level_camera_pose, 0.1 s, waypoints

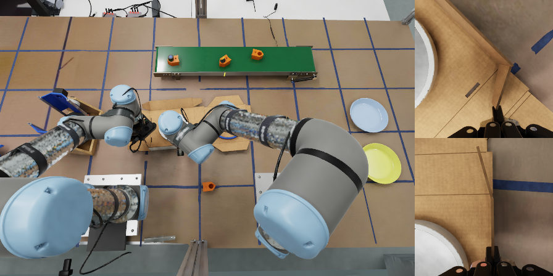R -105 948 273, 0 100 2, 10 2 -99, 4. L -284 943 307, -3 98 -17, -63 -15 -76, 1. Camera 987, 1 95 31, 100 -1 0
R474737318500600502510502401004 L429736327497598483437485424001

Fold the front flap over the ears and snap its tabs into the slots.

R474737318500600502510502401000 L429736328497598483437485424000
